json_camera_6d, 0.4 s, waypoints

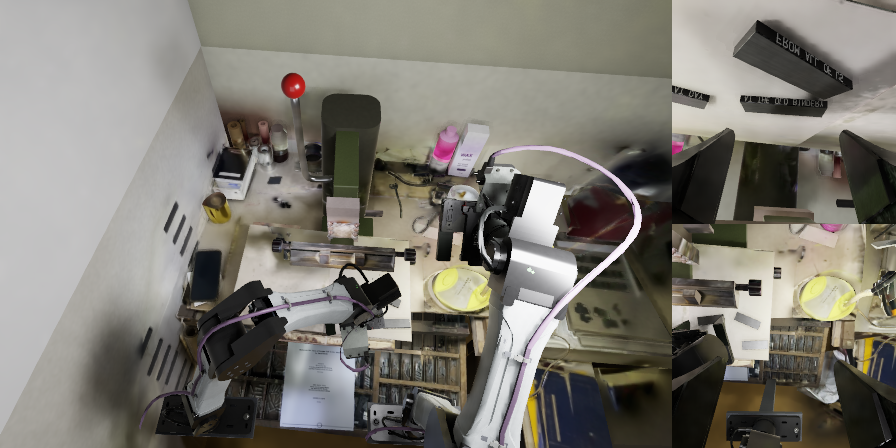R 233 34 663, 1 -22 98, 100 5 0, 87. L 36 186 963, 0 24 97, -99 12 -3, 87. Camera 947, 2 -54 -84
{"right": {"position": [0.233, 0.034, 0.663], "rotation": [0.044, -0.975, -0.218, 0.999, 0.046, -0.005], "gripper": 0.087}, "left": {"position": [0.036, 0.186, 0.963], "rotation": [0.126, 0.964, -0.234, -0.992, 0.122, -0.029], "gripper": 0.087}}

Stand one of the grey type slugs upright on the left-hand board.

{"right": {"position": [0.233, 0.034, 0.663], "rotation": [0.043, -0.975, -0.219, 0.999, 0.046, -0.005], "gripper": 0.087}, "left": {"position": [0.034, 0.188, 0.963], "rotation": [0.118, 0.964, -0.238, -0.993, 0.110, -0.045], "gripper": 0.087}}
